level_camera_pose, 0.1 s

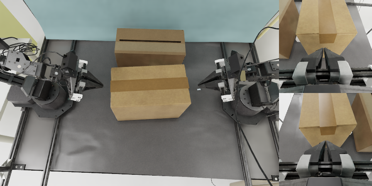R 243 589 272, -84 55 1, 0 -2 100, 0. L -158 599 276, 86 51 -2, 0 -5 -100, 0. Camera 806, 0 93 37, 100 0 0
R561647318416555501500498600000 L461650319586551498500495400000

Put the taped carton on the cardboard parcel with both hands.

R561651319426567500498498600000 L461652317579561499501497400000
